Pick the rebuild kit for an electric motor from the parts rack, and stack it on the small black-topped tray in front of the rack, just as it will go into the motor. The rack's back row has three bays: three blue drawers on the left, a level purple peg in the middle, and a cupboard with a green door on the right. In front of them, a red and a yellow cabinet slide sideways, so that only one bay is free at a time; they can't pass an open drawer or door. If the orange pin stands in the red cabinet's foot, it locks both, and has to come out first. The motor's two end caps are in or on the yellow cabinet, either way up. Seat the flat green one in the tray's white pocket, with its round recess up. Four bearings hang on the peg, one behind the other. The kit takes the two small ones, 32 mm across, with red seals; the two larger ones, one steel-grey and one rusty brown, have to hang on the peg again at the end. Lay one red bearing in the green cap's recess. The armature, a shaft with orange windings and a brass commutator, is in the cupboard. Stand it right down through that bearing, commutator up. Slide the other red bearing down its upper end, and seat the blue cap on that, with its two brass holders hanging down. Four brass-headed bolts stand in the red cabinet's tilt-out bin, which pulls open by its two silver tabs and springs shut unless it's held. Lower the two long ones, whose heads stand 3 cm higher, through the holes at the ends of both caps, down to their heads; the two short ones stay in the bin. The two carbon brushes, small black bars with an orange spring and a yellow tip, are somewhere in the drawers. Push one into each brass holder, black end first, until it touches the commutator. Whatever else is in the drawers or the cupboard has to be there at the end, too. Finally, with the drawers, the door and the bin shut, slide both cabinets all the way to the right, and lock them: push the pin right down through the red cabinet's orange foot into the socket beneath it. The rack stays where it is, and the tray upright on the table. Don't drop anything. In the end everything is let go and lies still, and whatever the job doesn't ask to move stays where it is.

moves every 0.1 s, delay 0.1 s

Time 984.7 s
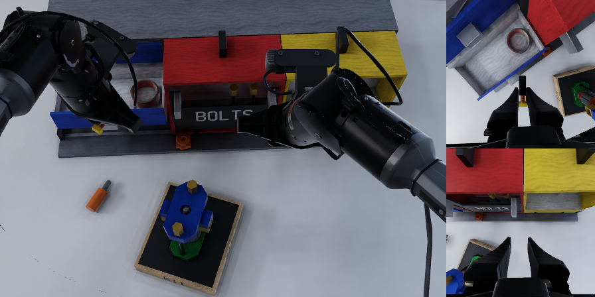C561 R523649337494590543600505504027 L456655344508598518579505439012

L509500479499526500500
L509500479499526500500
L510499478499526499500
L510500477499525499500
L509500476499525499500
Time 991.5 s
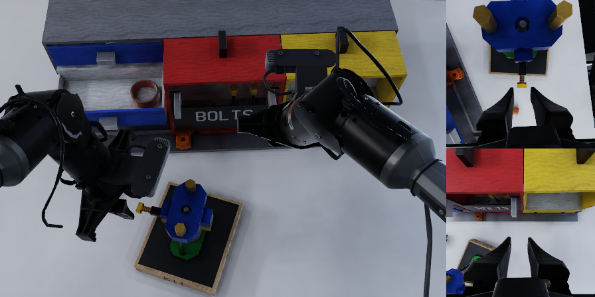C561 R523649337494590543600505504027 L466665312526596492475499403027

L498499497501501499495
L498499497501501499495
L498499498501501499490
L499498498501501499490
L499498499500501499491
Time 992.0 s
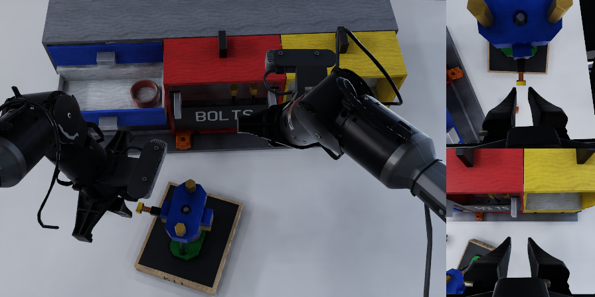C561 R523649337494590543600505504027 L465666312526596492474499403014

L500498499500500499493
L501499499500500499495
L501499499500500500495
hold
hold
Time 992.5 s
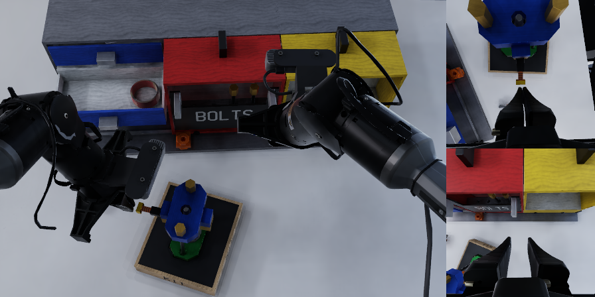C561 R523649337494590543600505504027 L465665312526596493474500403000

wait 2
L503500499500500500505
L505500498
L506500497
L507499497
L507499498
L507498498
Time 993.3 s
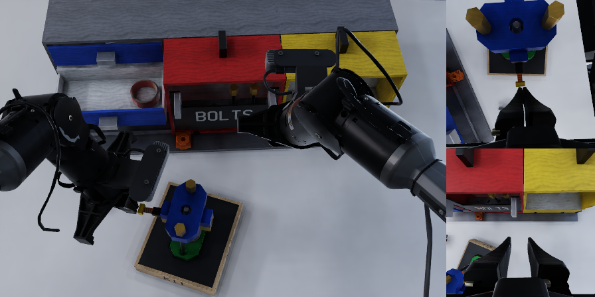C561 R523649337494590543600505504027 L467665311526596493473500404000

L507498498
L507497498
L505498499
L503499500
L502499500
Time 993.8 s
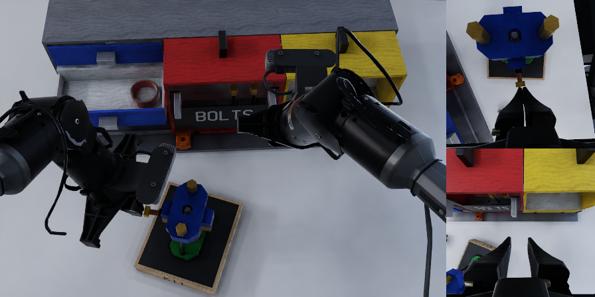C561 R523649337494590543600505504027 L469664310526596493474500404000

L502500500
L499500501
L496500502
L493500502
L492500502
L493500501
L495500500
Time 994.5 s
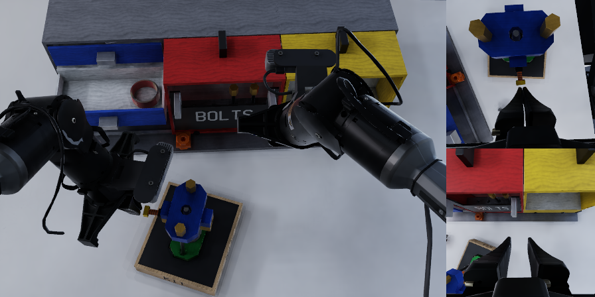C561 R523649337494590543600505504027 L467664310527596493474500403000

L497501500
L498501500
L498500500
L498501499
hold
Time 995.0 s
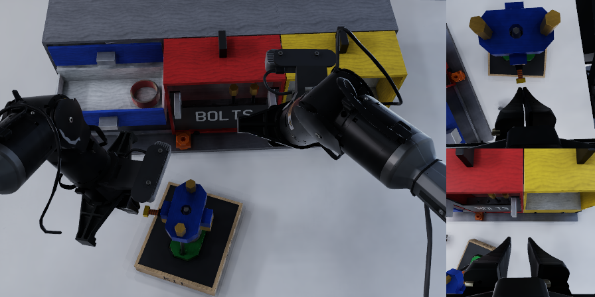C561 R523649337494590543600505504027 L467664310527596494474501403000

hold
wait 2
L494500505501497500500
L488500510502495499500
L491501519505488497500
L497502525508483495500
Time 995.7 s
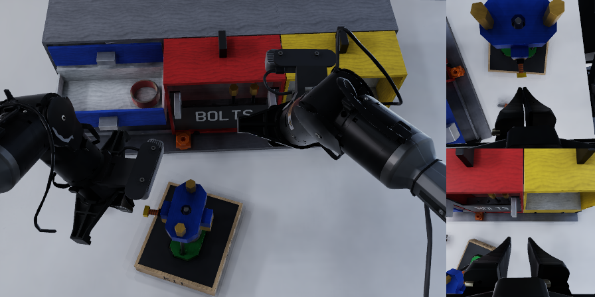C561 R523649337494590543600505504027 L464664312527596495479501402000

L504501529509479493514
L507500530510477492505
L509498528509476492500
L510498527509476491500
L510497526509476491509
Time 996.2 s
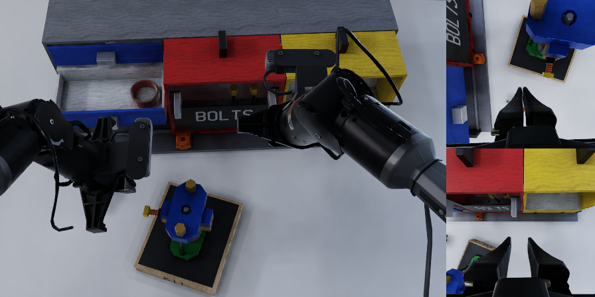C561 R523649337494590543600505504027 L465666322534593514507512401001

L511496526509476491509
L511494525509476490510
L510493525508477490507
L508491525508477489509
L506490525508477489506
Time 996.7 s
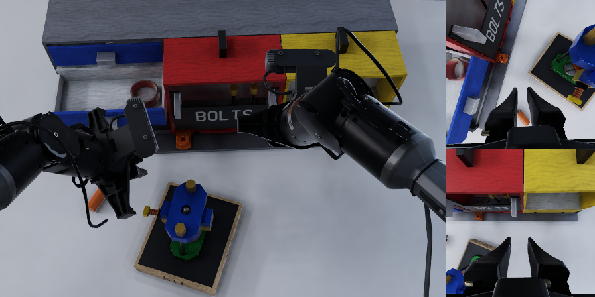C561 R523649337494590543600505504027 L469665330537586534539519410018

L504488523508477489509
L501486522508477488506
L497485519508477488509
L495484517508477488507
L492485514508477488509
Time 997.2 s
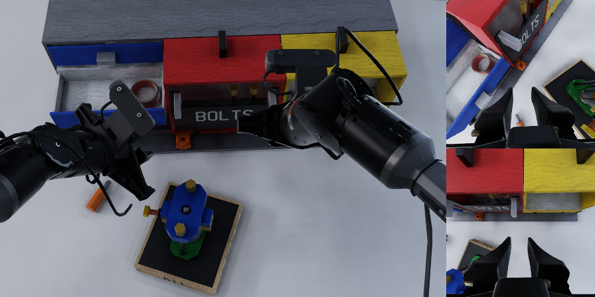C561 R523649337494590543600505504027 L468662337535577553566519427033

L491486512508477488506
L489489510508477489508
L488491508507476489506
L486493506507476490505
L484494505506476490500
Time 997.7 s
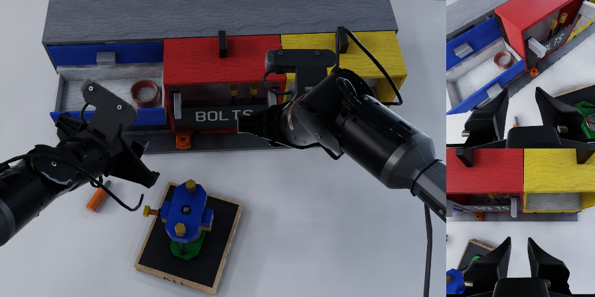C561 R523649337494590543600505504027 L464659340526568568587514452045

L483497505506476491500
L482499506506476491500
L482502509506475491500
L482505511506476492500
L482510513506476494500
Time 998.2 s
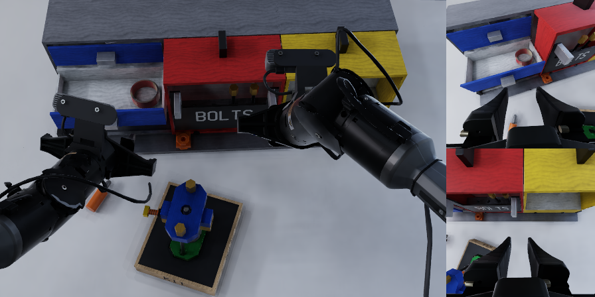C561 R523649337494590543600505504027 L457660342510561578598505483046

L482515514506476494500
L486514517504483496500
L491511520503490498500
L496508525502496499500
L498503530503498500500
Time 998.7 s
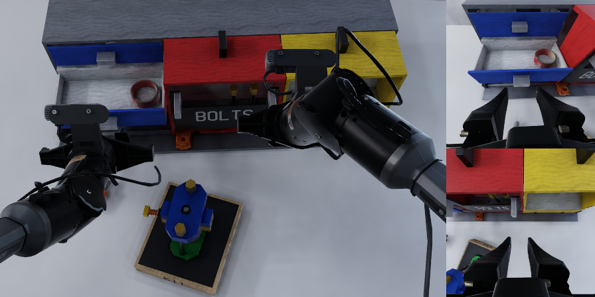C561 R523649337494590543600505504027 L453666347497560580600501504046

L498500538504499500500
L498499543503500501500
L498498547
L498498547
L498497544
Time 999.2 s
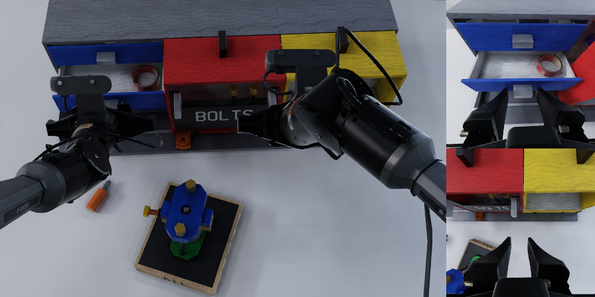C561 R523649337494590543600505504027 L452667363496558581600500505046

L498497540
L499498530
L499498521
L500499515
L500498513
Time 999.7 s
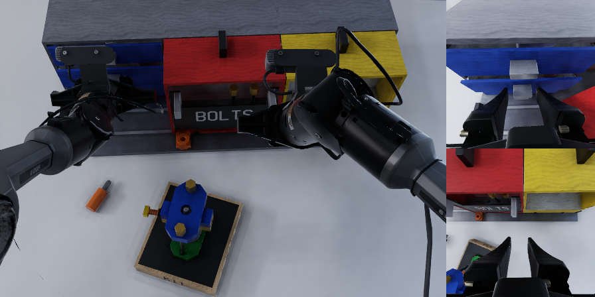C561 R523649337494590543600505504027 L451667373497558581600501504046

L500498510
L500499507
L501491495
L502483484
L502494482
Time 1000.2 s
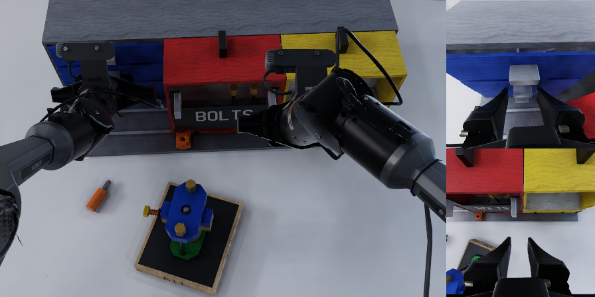C561 R523649337494590543600505504027 L451666373496559581600501504046

L503506485
L503521492
L502528498503499500500
L501527507503499500500
L500523513
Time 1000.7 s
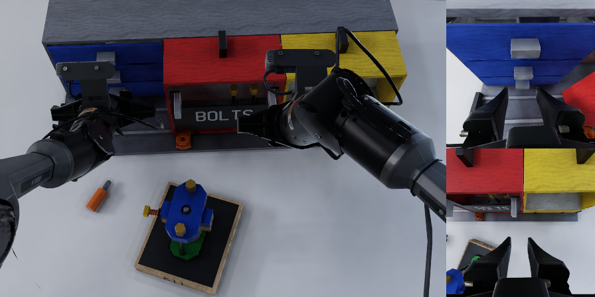C561 R523649337494590543600505504027 L451674368496559580600501505046

L501516518503500500500
L501510523504500500500
L500503519504499500500
L499498513504499500500
L499496508504499500500
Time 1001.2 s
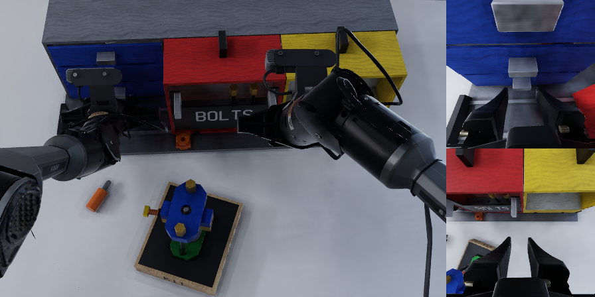C561 R523649337494590543600505504027 L452680372496560580600501504046

L499496507503499500500
L499496507503499500495
L499496507503500500495
L499497505503500500490
L500498503502500500490
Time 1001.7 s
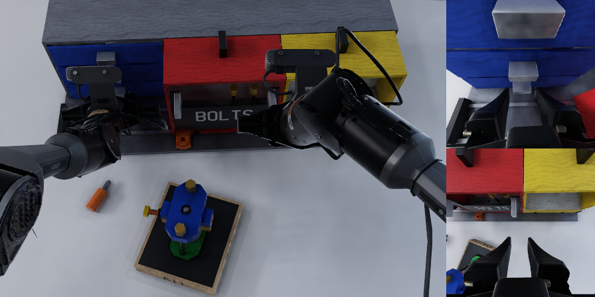C561 R523649337494590543600505504027 L451679373496558581600501504037

L500499502501500500490
L501500501500500500490
L501500500500500500490
L500500500500500500495
L501500500500500500495
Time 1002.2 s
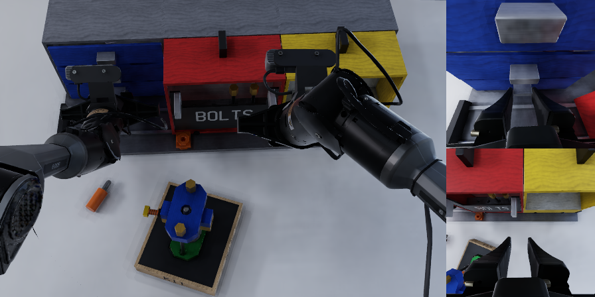C561 R523649337494590543600505504027 L451679374496557582600501504030

L502500488500500500495
L503499475500500500505
L503500463
L503501459
L502500464
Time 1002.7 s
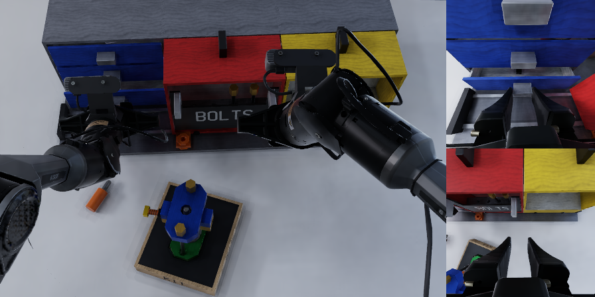C561 R523649337494590543600505504027 L452679365495557582600501505030

L502500469
L502500474
L501500478
L501500481
L501500483
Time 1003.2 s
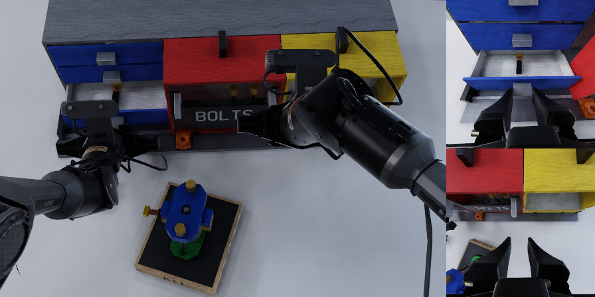C561 R523649337494590543600505504027 L452679357495557582600501505030

L501500484
L501500485
L501500485
L501500485
L501500488
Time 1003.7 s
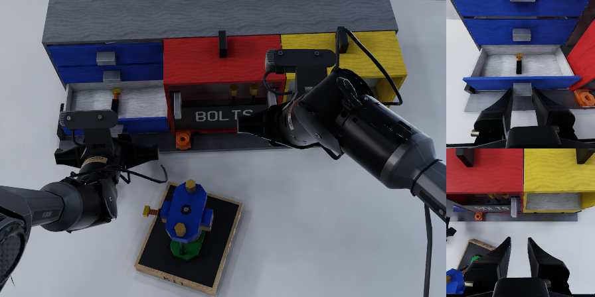C561 R523649337494590543600505504027 L452679353496556582600501505030

L500500491
L500500493
L500500494
L500500494
L500500494
L500500495
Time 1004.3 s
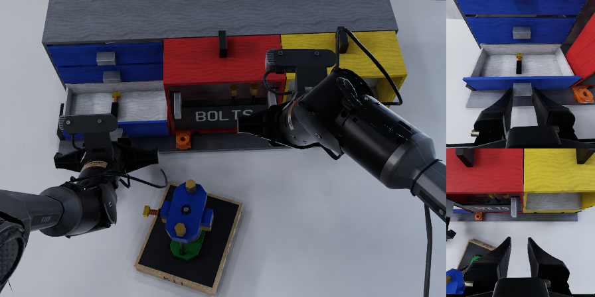C561 R523649337494590543600505504027 L452679351496556582600501505030

L500500497
hold
hold
hold
R500496493499492500500 L500499500499500500517
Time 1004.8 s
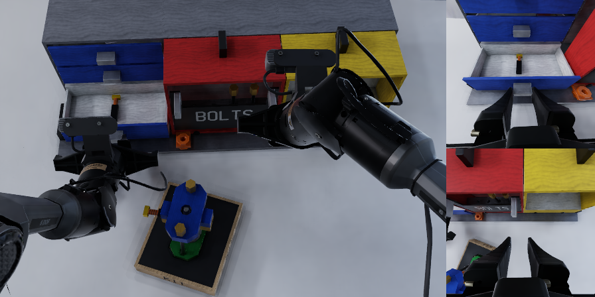C561 R523649337494590543600505504027 L453679350496557582600500505030

R499493487499484499500 L500500500499500500517
R498490481499477500500 L501497495499500500509
R499487481500476501500 L501493489
R499487482501475501500 L501491485
R498488482502475502500 L501490484
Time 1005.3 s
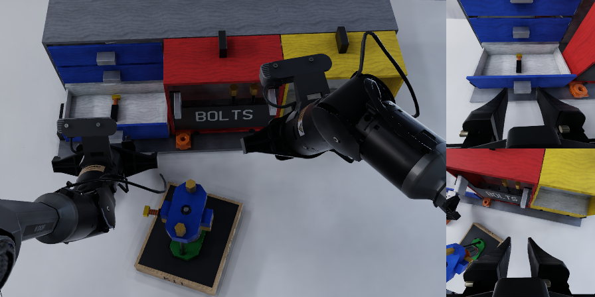C561 R523647330483591538595504532027 L453677347496557582600501504046

R498489482503476502500 L501484488498503497500
R498489482503476503500 L501477493495506494500
R497490483505476503500 L501478500493507493495
R497490484505476503500 L501482505492508494495
R496490484507476504500 L502487508494507496494
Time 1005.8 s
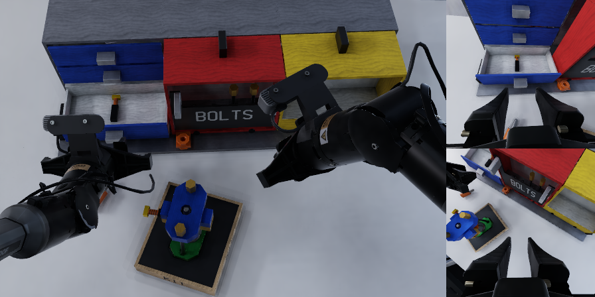C561 R522644322469589533578504563027 L453669344505563578600494498042

R496490484507477504500 L501490508495505497500
R495491484508477504500 L501493509495503498500
R495491484509477505500 L500494510495502498500
R495491484510478505500 L499495511496501499495
R495491484510478505500 L498497511496501499495
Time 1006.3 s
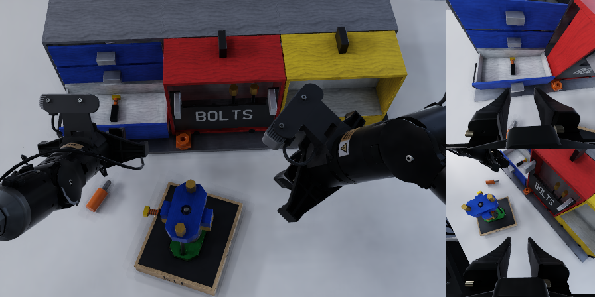C561 R520642314455585528553500585027 L454667347511568572599491493036

R495491485511479506500 L498499511495501500495
R495491485512479506500 L498501512494501500500
R494491485513479506500 L498503513493501501495
R493491486513480506500 L498504513493500502500
R493492486514481507500 L497505514493498502495
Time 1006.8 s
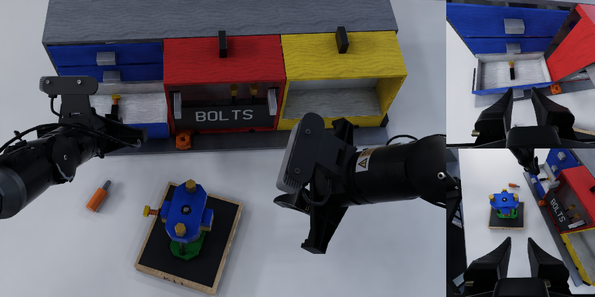C561 R518640307442578523524489596027 L454665351513572568599490491028

R492493486515481507500 L495505515493497503500
R492493486516482507500 L494506517491497504500
R491493487516483507500 L493507519490497504500
R494494492511489506500 L493512517490496505500
R497495498506495504500 L493516513491496505500
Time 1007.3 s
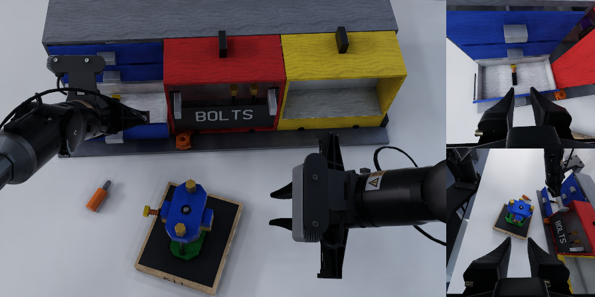C561 R515639300431569520499471596027 L453666357508580560600494494025

R499495501503500503500 L493516510492496504500
R500496502 L496515507494497503500
R501496502 L497513506495498503500
R500496501 L498512505496498502500
R500497501 L498512505496498502500
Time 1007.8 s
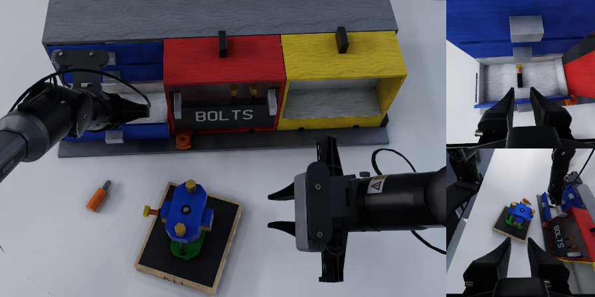C561 R515638301429568522500469595027 L451671359502585553600498498025

L498512505496498502500
L498511505497498502500
L499508504
L499505503
L499504503
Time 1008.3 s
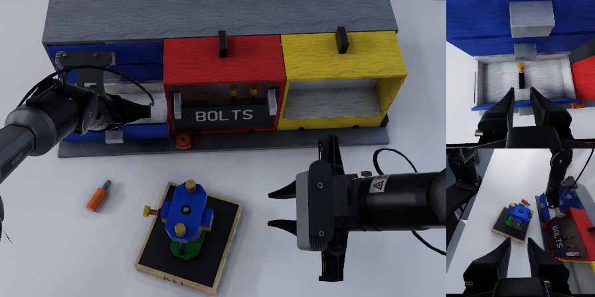C561 R515638301429567522500469595027 L450674360500586551600500500025

L499503503
L499503503
L500503502
L500502501
hold
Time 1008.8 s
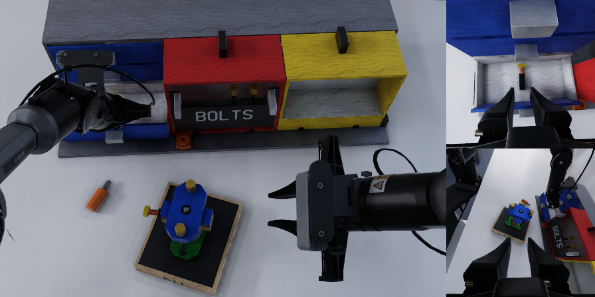C561 R515638301429567522500469595027 L450674360499586550600501500025

hold
hold
L500504503
L500507506
L500509507
L501506505
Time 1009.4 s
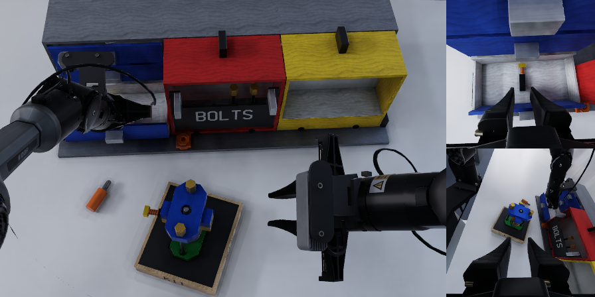C561 R515638301429567522500469595027 L450677361499587549600501500025

L501504506
L501503507
L501504508
L501505508
L500504506
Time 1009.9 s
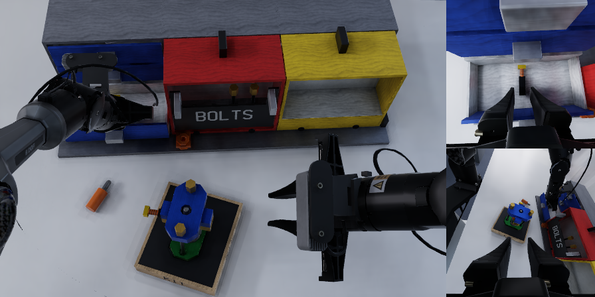C561 R515638301429567522500469595027 L451679363499587549600501500025

L500502504502500499495
L500501503501500499495
L499500502501500500490
L499500502501500500490
L499499501501500499492
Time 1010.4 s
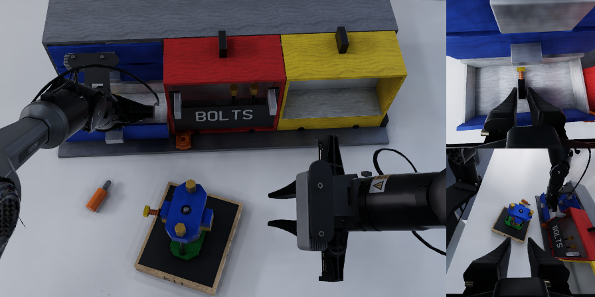C561 R515638301429567522500469595027 L451680363499587550600501500012

L499499501501500499494
L499500501501500500495
L499500500500499500495
L499500499500499500505
hold
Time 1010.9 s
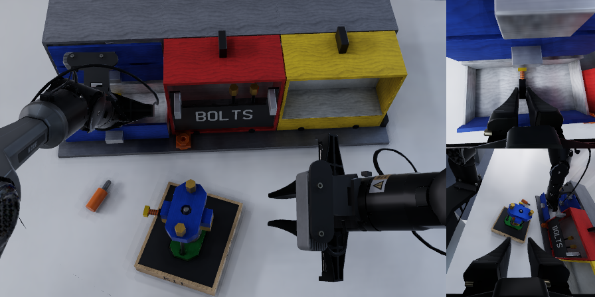C561 R515638301429567522500469595027 L451680364500586551600500500011

hold
hold
hold
hold
L501491500
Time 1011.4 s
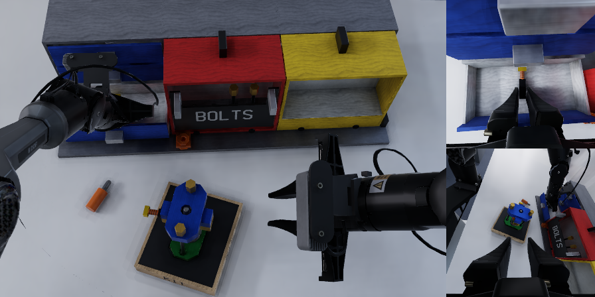C561 R515638301429567522500469595027 L451680364499586550600500501012

L501483499
L501476499
L501469501
L507471493499504499500
L512476483497507498500
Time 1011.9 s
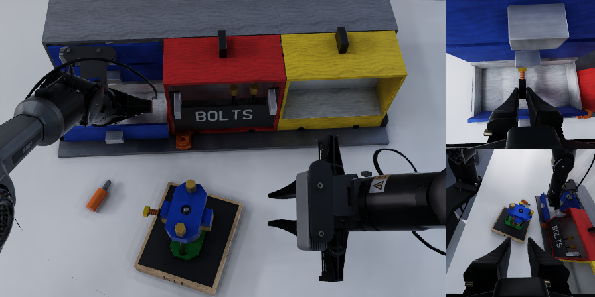C561 R515638301429567522500469595027 L451674363499587549600501500012

L519477474493511497500
L525477468491514497500
L522483473492512498500
L524485472493513497500
L525485469494515496500
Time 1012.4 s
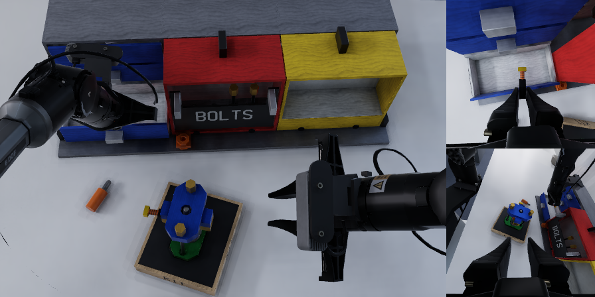C561 R515638301429567522500469595027 L457667353507592540599498486012

L524486471494515496500
L529490471495517495500
L535493470495519494500
L531494475496517495500
L536494479497517495500
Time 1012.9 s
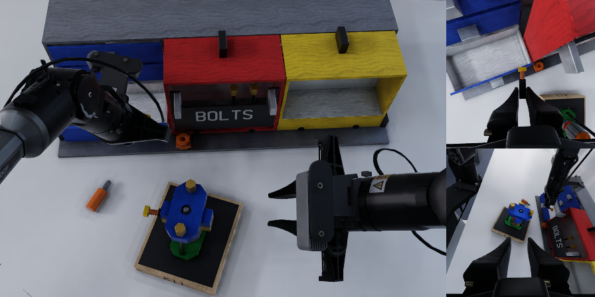C561 R515638301429567522500469595027 L467664342521593530593491465012

L540494482499519494500
L537494485500517495500
L539491487502519496500
L541488488504521496500
L537480488509523497500
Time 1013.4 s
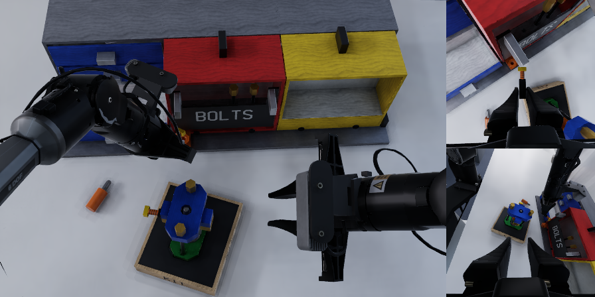C561 R515638301429567522500469595027 L481663337531592525582487444012

L532473489512523498500
L526467487514522498500
L523462486516521498500
L522462481516522498500
L521465476515522499500
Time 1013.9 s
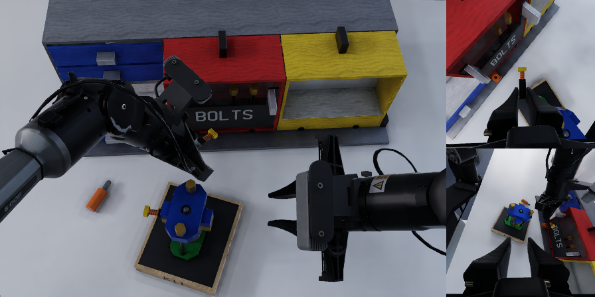C561 R515638301429567522500469595027 L490653332540587529561498421012

L520471471514522499500
L519474469513522500500
L517480466512523501500
L516484464512523502500
L514489464511522502500
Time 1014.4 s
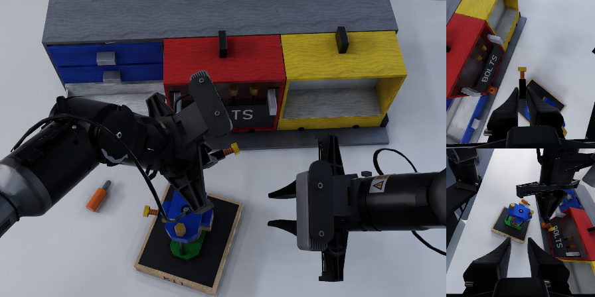C561 R515638301429567522500469595027 L497644319547583530534514407012

L512492468509520502500
L509493473508517502500
L506494483505511500500
L505494486505509500500
L505495486504508500500
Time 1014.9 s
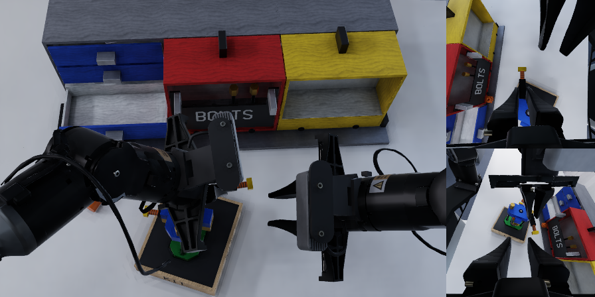C561 R515638301429567522500469595027 L499643310550582527513523404012

L505495486504508500500
L504495487504507500500
L504495489504507500500
L504495489504507500500
L504495490504507500500
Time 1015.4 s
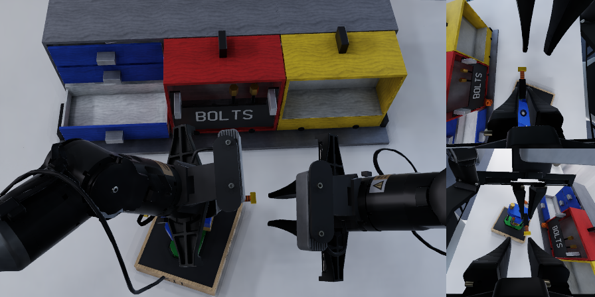C561 R515638301429567522500469595027 L500643305552582525505526404012

L503495491503506500500
L503495493503504499500
L502496495502503499500
L502496497
L502496498
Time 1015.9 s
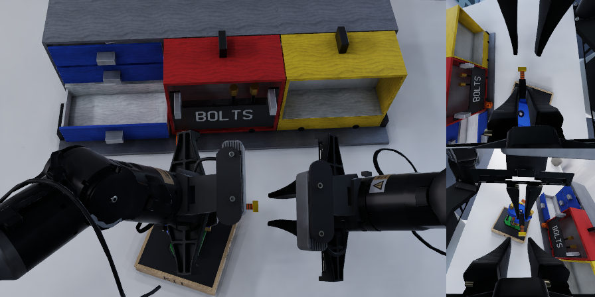C561 R515638301429567522501469595027 L501643303552582524501528404012

L502495498
L502495498
L502496498
L501497499
L501498499
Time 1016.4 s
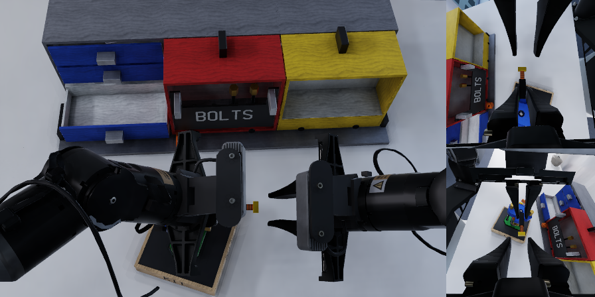C561 R515638301429567522501469595027 L501642303553581525500529404012

hold
hold
hold
R497501502499500497500
R494503504499500494500
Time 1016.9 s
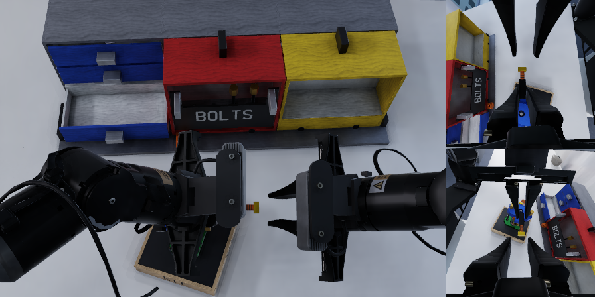C561 R515638301429567523501469595027 L501642303553581525499529404012

R491506505499500494500
R490509504500500496500
R490510504
R493507503
R494508503
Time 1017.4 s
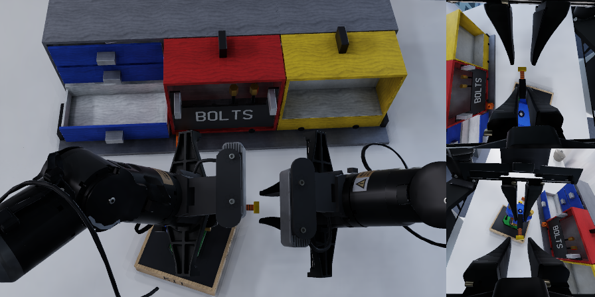C561 R512639302432570523500468595027 L501642303553581525500529404012

R493509502
R492511502
R492511501
R494509500
R495507500499499500495
